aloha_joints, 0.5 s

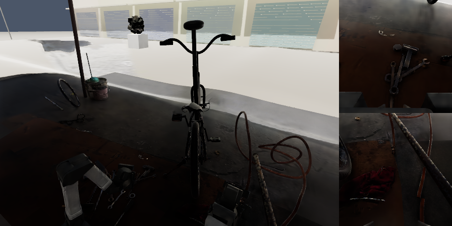R joints -1 72 70 -42 1 0, 329 -314 294, 72 -3 -70, -4 -100 1, 73. L joints -12 97 30 32 -29 -19, 376 298 90, 81 32 -50, 38 -93 1, 31. Camera -185 -366 1010, 75 49 -45, 55 -84 0
[-0.202, 1.685, 0.524, 0.564, -0.498, -0.332, 0.42, -0.016, 1.253, 1.223, -0.741, 0.020, 0.004, 0.99]

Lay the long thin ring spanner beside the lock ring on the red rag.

[-0.193, 1.721, 0.487, 0.576, -0.464, -0.325, 0.42, -0.016, 1.253, 1.223, -0.741, 0.020, 0.004, 0.99]
